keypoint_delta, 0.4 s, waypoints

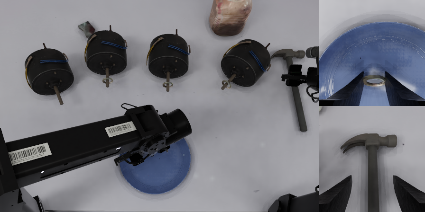R 418 638 413, 3 68 73, 100 1 -5, 56. L -40 674 185, -9 98 15, 89 1 46, 31. Camera 701, -1 90 43, 100 1 0

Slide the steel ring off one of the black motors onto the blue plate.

R500500500504500500495500500 L500492500510501505488500493
